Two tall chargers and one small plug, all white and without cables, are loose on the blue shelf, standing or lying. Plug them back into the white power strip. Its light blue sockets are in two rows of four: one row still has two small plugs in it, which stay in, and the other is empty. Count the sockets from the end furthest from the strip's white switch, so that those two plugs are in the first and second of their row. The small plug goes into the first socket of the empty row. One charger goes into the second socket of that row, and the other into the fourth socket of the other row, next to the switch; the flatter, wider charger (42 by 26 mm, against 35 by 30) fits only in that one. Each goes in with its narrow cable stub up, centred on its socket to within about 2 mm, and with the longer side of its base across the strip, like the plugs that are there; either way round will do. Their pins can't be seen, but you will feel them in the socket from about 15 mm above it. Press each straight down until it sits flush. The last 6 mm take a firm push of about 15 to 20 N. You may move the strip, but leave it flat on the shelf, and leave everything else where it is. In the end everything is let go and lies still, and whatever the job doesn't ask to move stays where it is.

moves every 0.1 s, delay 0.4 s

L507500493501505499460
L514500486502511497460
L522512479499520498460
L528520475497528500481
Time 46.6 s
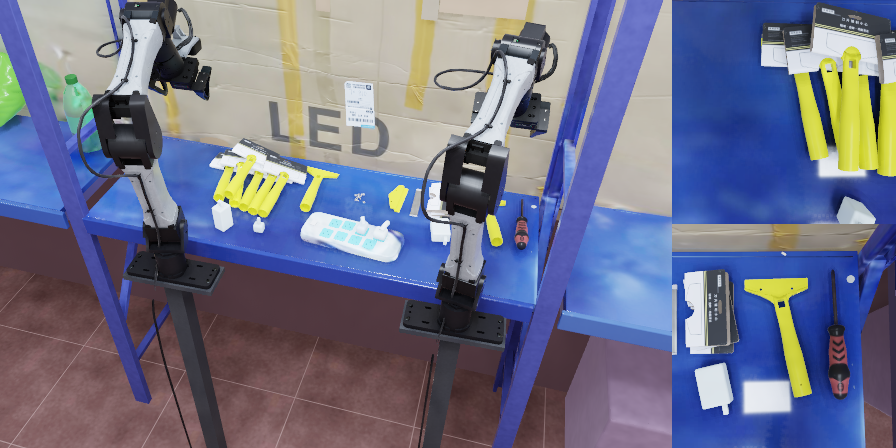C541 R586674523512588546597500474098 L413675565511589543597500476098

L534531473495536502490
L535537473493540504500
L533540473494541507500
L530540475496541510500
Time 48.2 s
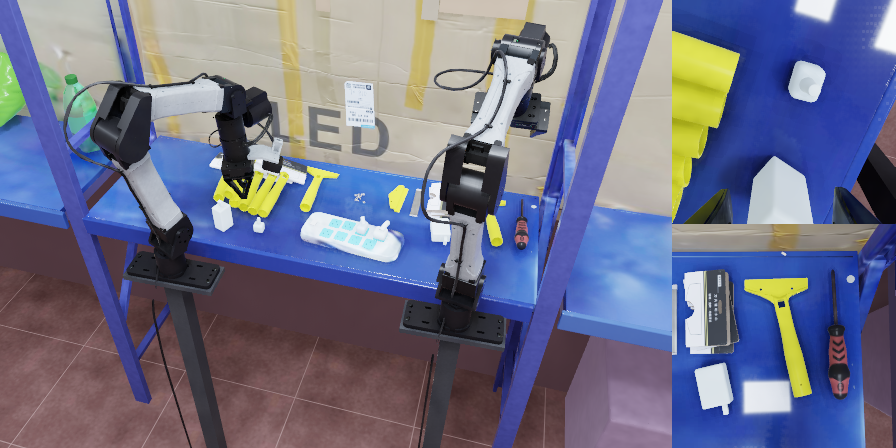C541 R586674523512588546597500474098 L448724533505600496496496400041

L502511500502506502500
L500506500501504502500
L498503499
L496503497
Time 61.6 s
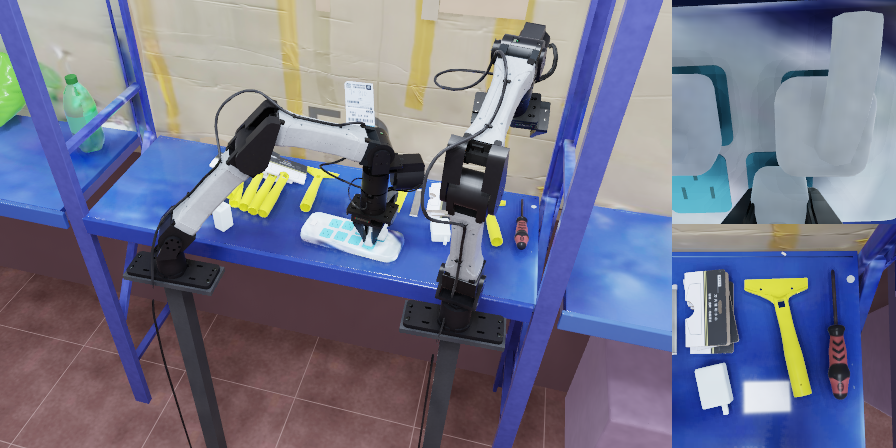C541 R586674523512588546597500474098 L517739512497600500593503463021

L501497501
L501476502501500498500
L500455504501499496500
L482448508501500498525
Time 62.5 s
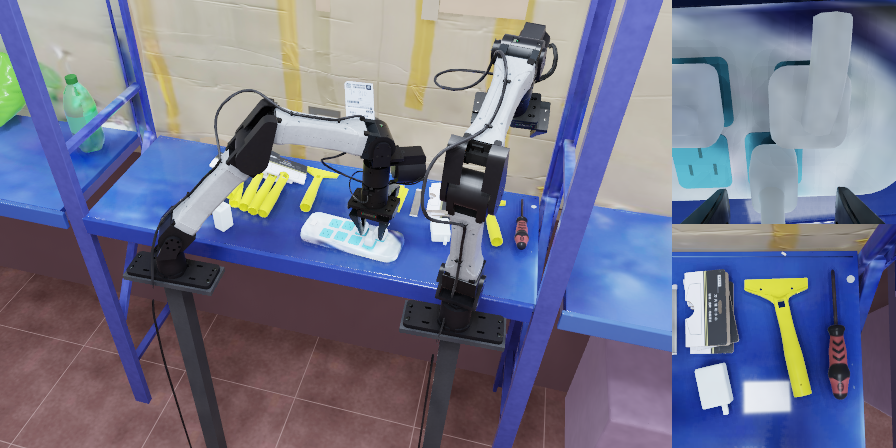C541 R586674522512588546597500474098 L515732512497600499593502463055

L432478520502511494500
L431483520502512495500
L428487518501513496500
L425489516500513498500
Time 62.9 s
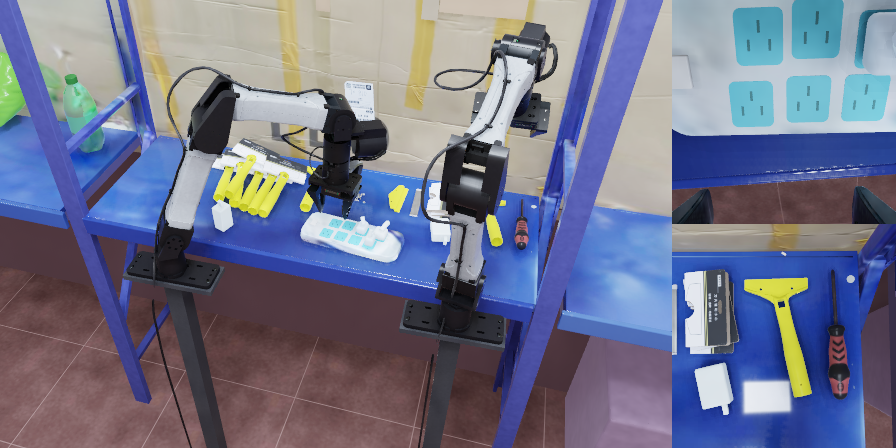C541 R586674522512588546597500474098 L490721519496600498592503462056

L424493516500514498500
L425495515501514499500
L430500512500515499500
L436502511500516499500
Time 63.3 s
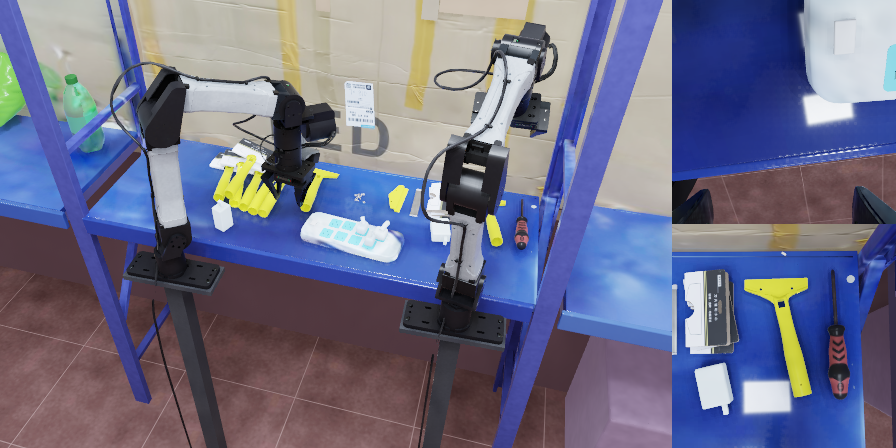C541 R586674522512588546597500474098 L465719525498600498590501457056

L450506511502515499500
L461507513504515498500
L477508510504514498500
L487508510504512497500
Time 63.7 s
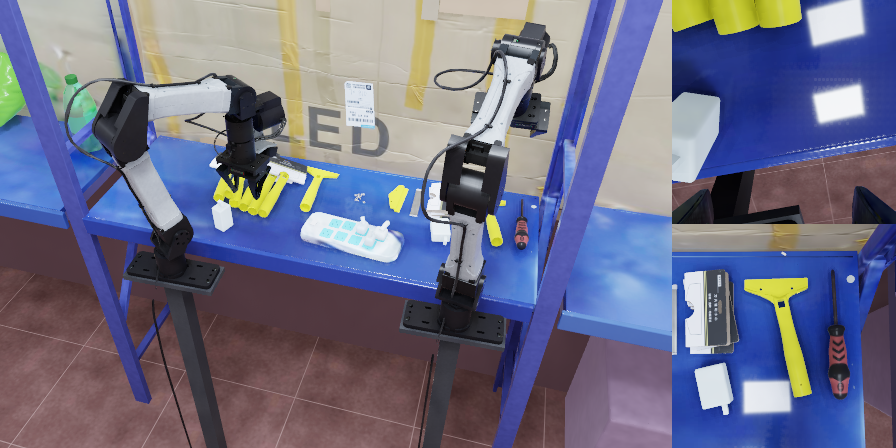C541 R586674522512588546597500474098 L441719531499600498589500454056

L496507506502510499500
L501506504500508500500
L502502503501506500500
L502501503501505499500
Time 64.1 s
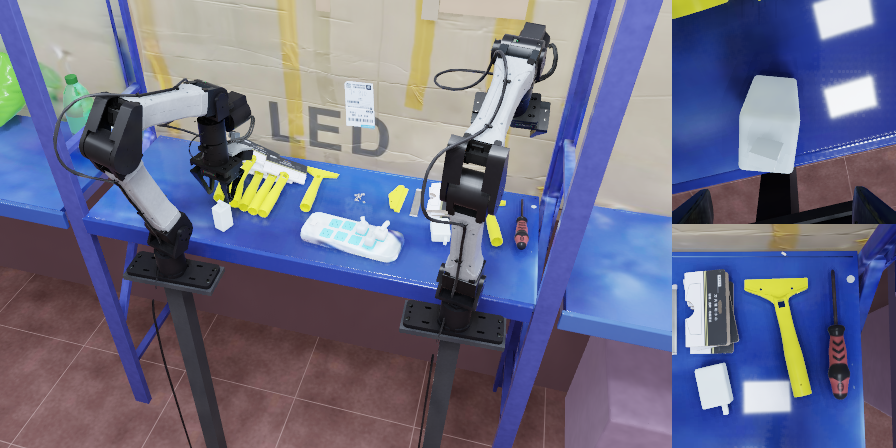C541 R586674522512588546597500474098 L431723533499600497585500447056

L501499503502504499500
L501498502502503499500
L501498502502503499500
L501498502502503499500
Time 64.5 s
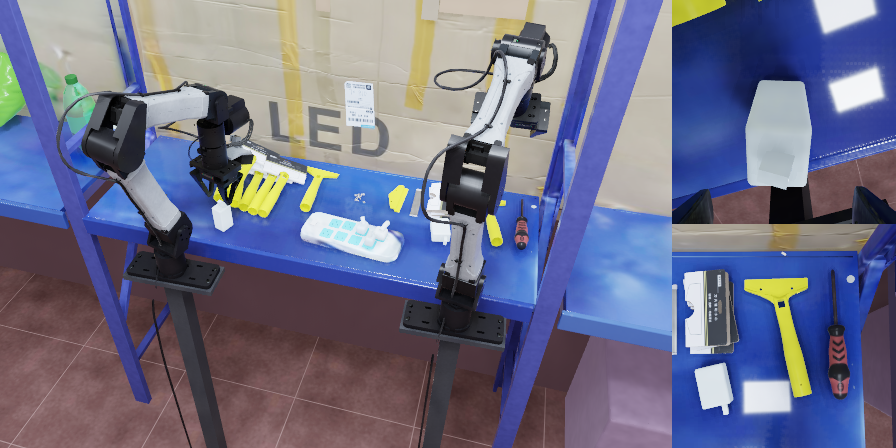C541 R586674522512588546597500474098 L430725533498600496583499444056

L501498502502502499500
L501498502502502499500
L500498502
L500498502
L500498501
L501498501501503499500
L501498501501503499500
L500502502502503499500
L499507503502503499500
L499515503502503500500
L500521504502503499500
L501521505502503499500
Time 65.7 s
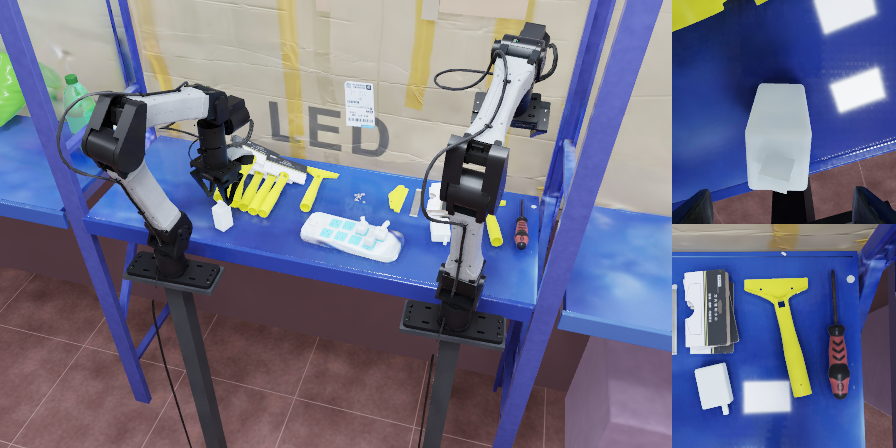C541 R586674522512588546597500474098 L430725534498600496582499443056

L502519506503502498500
L503512508504502498500
L503508508504502498500
L503503507504502498500
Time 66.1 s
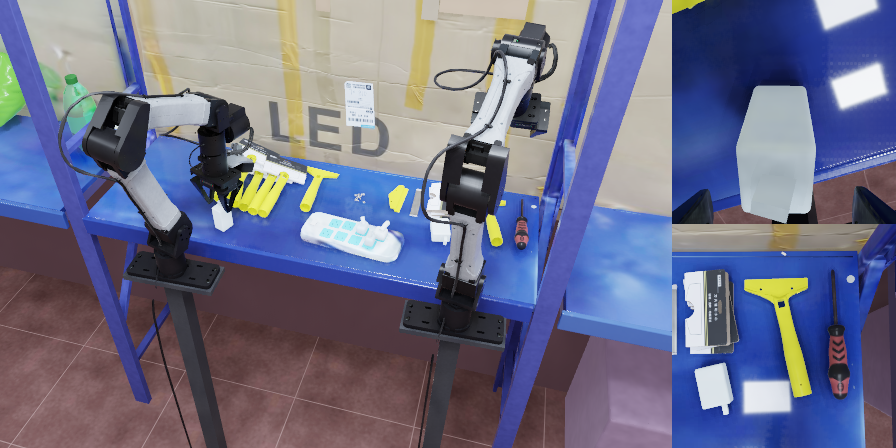C541 R586674522512588546597500474098 L429733532497600494581499442056

L503501505503503498500
L502499504502503499460
L502498503502503499460
L501498503502503499478
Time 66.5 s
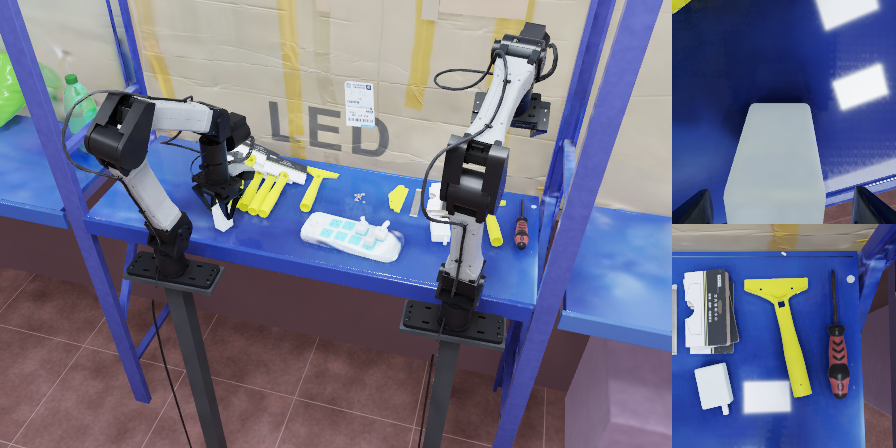C541 R586674522512588546597500474098 L430736533498600496581499442056

L501498503502502499487
L501498503502502499487
L501498503502502499487
L505482503504500498490
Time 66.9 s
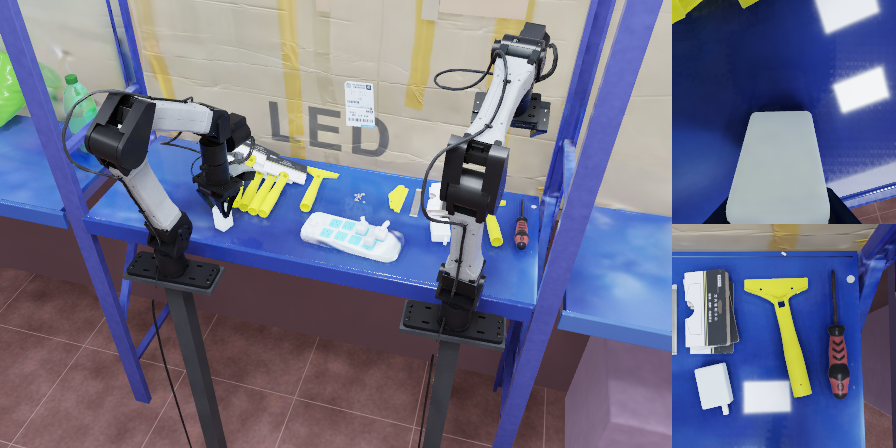C541 R586674522512588546597500474098 L430736533498600496581499442030

L509466504505498497490
L528460499504496498490
L546460494502495499490
L562469484499492501490
L568475480497487502490
L573477480499484501490
L576477482500482499490
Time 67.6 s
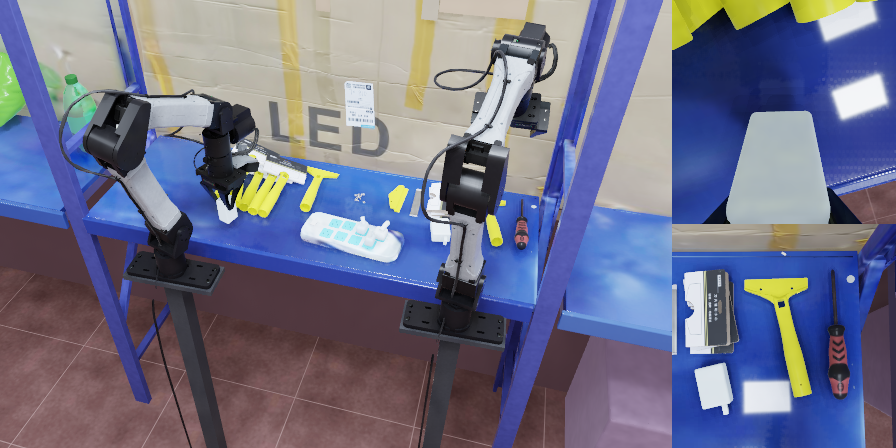C541 R586674522512588546597500474098 L438727533500600500580500440030

L577480482501482499490
L577482482500482499490
L573485481500483500490
L569486482500484500490
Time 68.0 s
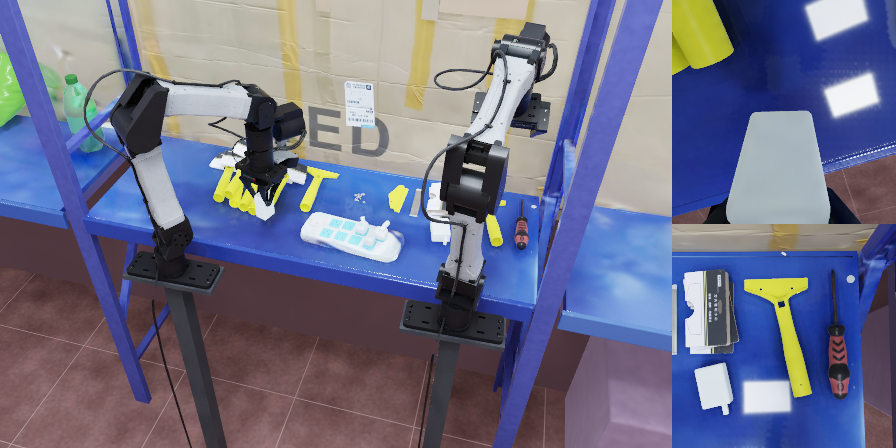C541 R586674522512588546597500474098 L463722527498600498583501444030

L559489484500486501490
L551491486500488501490
L538495488499490502490
L529498490499492502490
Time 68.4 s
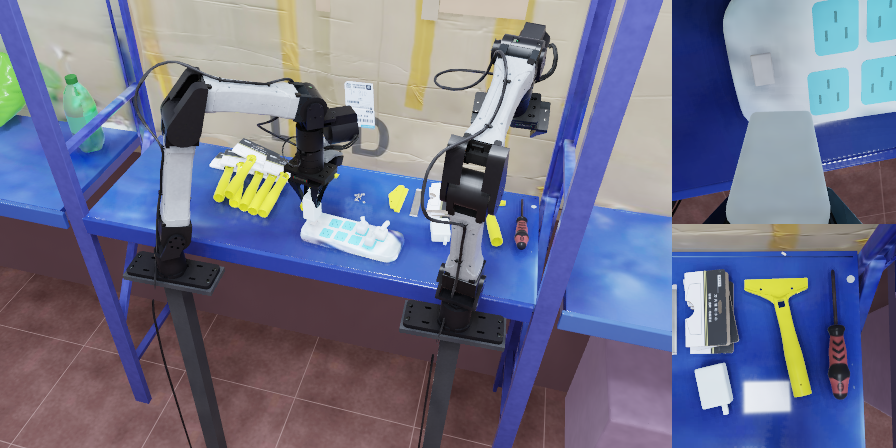C541 R586674522512588546597500474098 L490719521499600498589500455030

L514503493499494502490
L505508496500496501490
L499507498500500501490
L499506499500502501490
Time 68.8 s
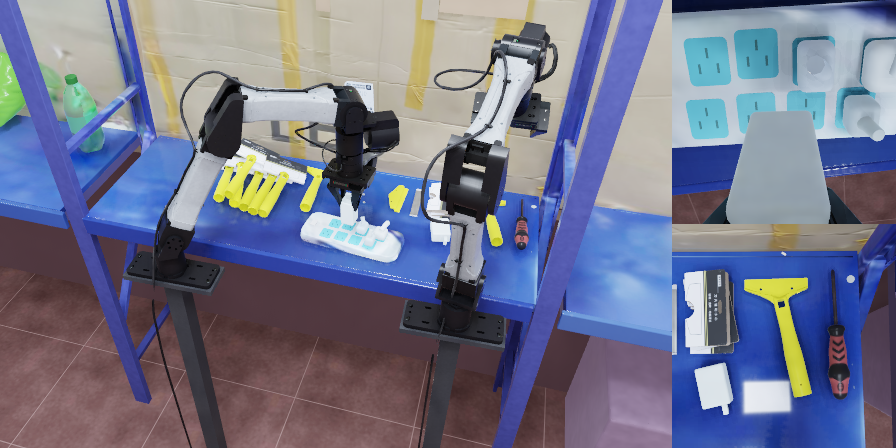C541 R586674522512588546597500474098 L508720517500600498593499463030

hold
L502500500
hold
hold
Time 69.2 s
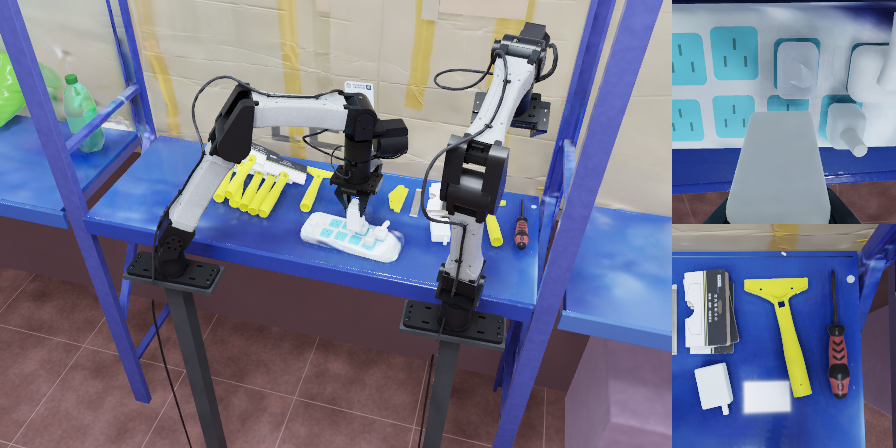C541 R586674522512588546597500474098 L508723516498600498594501466030

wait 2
L501501497500503500490
L500502495500504500490
L500505494500504500490
L500507494500503500490
L501505497
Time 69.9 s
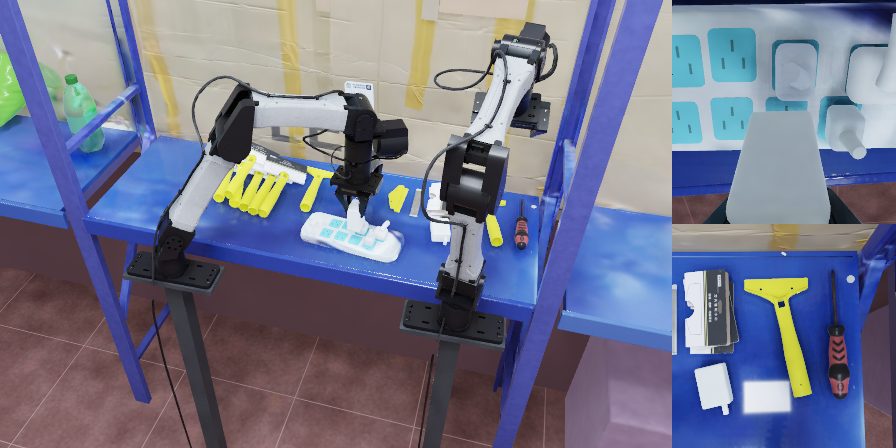C541 R586674522512588546597500474098 L509723516498600498594501465030

L502503499
hold
hold
L501498500
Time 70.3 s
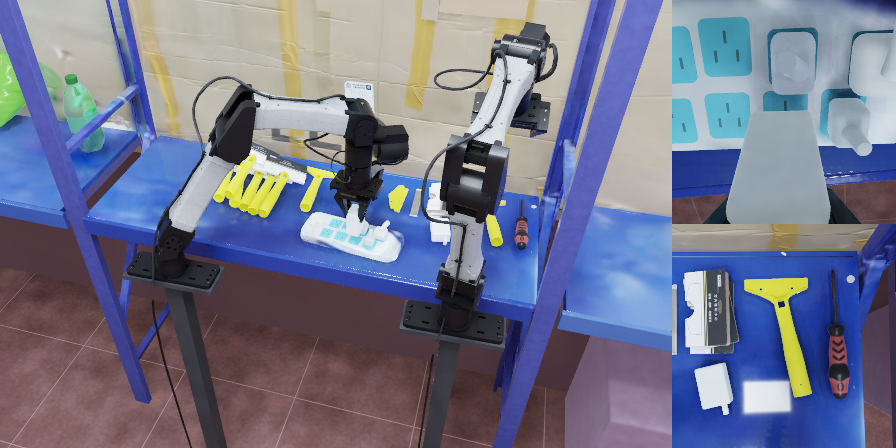C541 R586674522512588546597500474098 L508725514497600497593502462030

L500498500
L500498500
L499497500
L500497500
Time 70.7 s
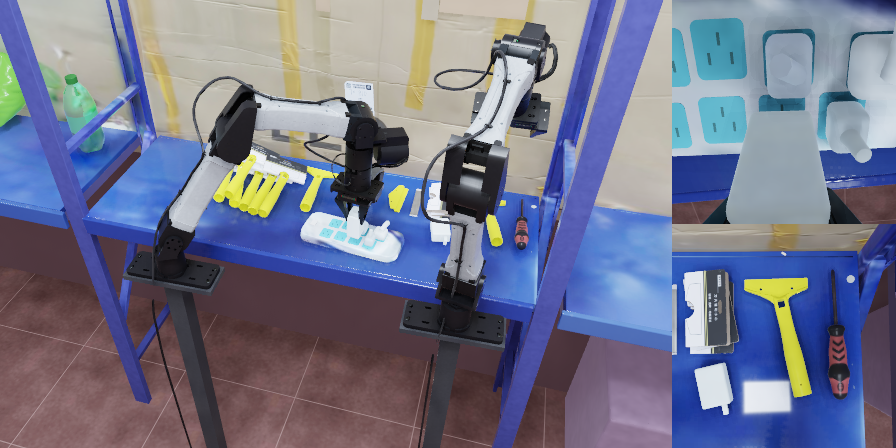C541 R586674522512588546597500474098 L509726514498600498593501462030

L500497500
L500497500
L500497500
L500497500
L500497500
L500497500
L500498500
L500499500
L499502500
L499504500
L501509500500500501490
L502513500501500503490
L498521499500500506490
